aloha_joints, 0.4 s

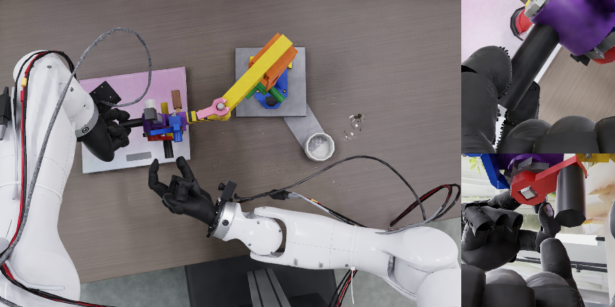R joints -57 -76 3 -80 -150 24 16, 429 169 183, 88 26 -39, -1 -83 -56, 40, tips 3 -116 199, 9 -171 195, -2 -123 118, 10 -123 107, 23 -120 99. L joints -14 -67 59 -51 132 53 80, 517 242 209, 45 -40 -80, -87 0 -49, 13, tips -15 129 193, -17 151 191, -27 122 117, -12 121 111, 6 120 104. Camera 347 50 1167, 8 -1 -100, -16 -99 0
[-0.237, -1.171, 1.035, -0.881, 2.304, 0.931, 1.393, 0.14, -0.015, 0.129, 0.193, -0.017, 0.151, 0.191, -0.027, 0.122, 0.117, -0.012, 0.121, 0.111, 0.006, 0.120, 0.104, -0.999, -1.323, 0.054, -1.399, -2.618, 0.425, 0.286, 0.44, 0.003, -0.116, 0.199, 0.009, -0.171, 0.195, -0.002, -0.123, 0.118, 0.010, -0.123, 0.107, 0.023, -0.120, 0.099]

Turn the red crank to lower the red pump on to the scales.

[-0.237, -1.171, 1.035, -0.881, 2.304, 0.931, 1.393, 0.00, -0.015, 0.129, 0.193, -0.017, 0.152, 0.191, -0.027, 0.122, 0.116, -0.012, 0.121, 0.111, 0.006, 0.120, 0.104, -0.979, -1.337, 0.067, -1.357, -2.590, 0.438, 0.251, 0.46, 0.004, -0.116, 0.199, 0.009, -0.170, 0.195, -0.003, -0.123, 0.118, 0.010, -0.123, 0.107, 0.024, -0.120, 0.099]
